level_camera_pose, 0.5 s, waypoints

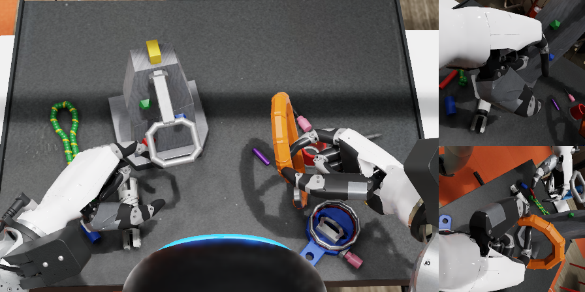R 97 661 284, -99 14 6, 11 34 94, 16, tips 5 85 181, -5 119 178, -14 82 116, -32 84 115, -51 89 116. L -55 730 284, 90 41 14, 4 25 -97, 38, tips -3 -70 185, -12 -127 180, -21 -81 116, -38 -83 114, -56 -87 113. Camera 861, 3 91 42, 100 -3 0
R524665321401514506511534594016t500500500i500500500m500500500r500500500l500500500 L486683321590541514504525403038t500500500i500500500m500500500r500500500l500500500

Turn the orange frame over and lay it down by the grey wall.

R518663316403478509499540592000 L486682321590541514504525403044i500501500
